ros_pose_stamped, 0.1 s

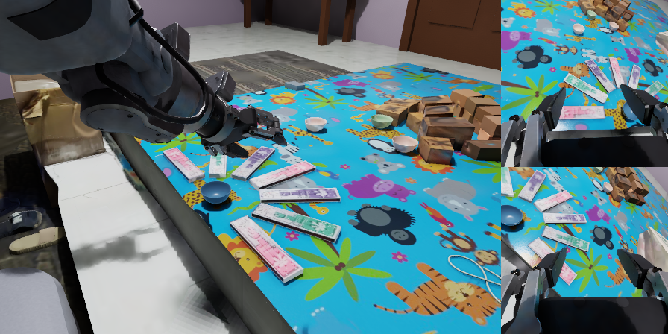R 448 -257 268, 76 21 -61, 56 -70 45, 72. L 447 259 270, 76 -21 -62, -2 -95 30, 72. Camera 149 -686 530, 47 73 -49, 84 -54 0
right_pose: {position: {x: 0.4484, y: -0.2574, z: 0.2681}, orientation: {x: 0.813, y: 0.382, z: 0.433, w: 0.075}}
right_gripper: {position: 0.0721}
left_pose: {position: {x: 0.4472, y: 0.2586, z: 0.2696}, orientation: {x: 0.897, y: 0.055, z: 0.415, w: 0.141}}
left_gripper: {position: 0.0720}

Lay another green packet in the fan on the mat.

finished: true
